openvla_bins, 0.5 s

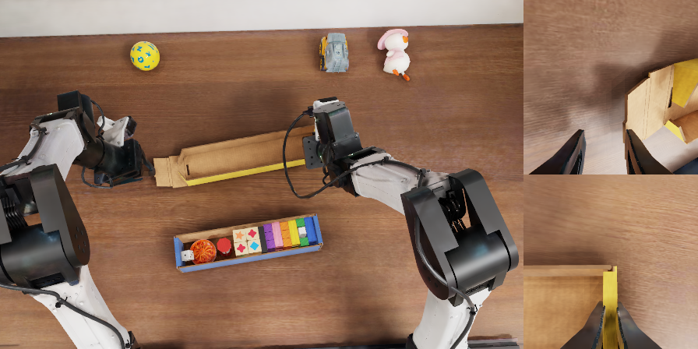R 125 -74 964, -11 -28 95, 98 -19 6, 8. L -243 -3 933, 43 24 87, 89 -29 -36, 30. Camera 896, 0 -37 -93

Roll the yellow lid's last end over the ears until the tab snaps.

128 128 128 128 128 128 1 128 127 128 129 128 129 79
